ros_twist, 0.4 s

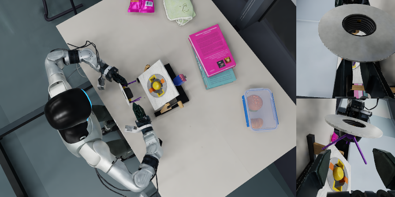R 235 -39 149, 14 99 -8, -18 10 98, 63. L 246 73 151, 37 -93 2, -5 -4 -100, 12. Camera 157 -260 1229, 12 20 -97, 85 -53 0

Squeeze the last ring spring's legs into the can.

right_twist: {linear: {x: 0.012, y: 0.028, z: 0.008}, angular: {x: 0.15, y: 0.32, z: -0.21}}
right_gripper: {position: 0.075}
left_twist: {linear: {x: -0.002, y: 0.036, z: 0.014}, angular: {x: -0.02, y: 0.11, z: 0.17}}
left_gripper: {position: 0.000}
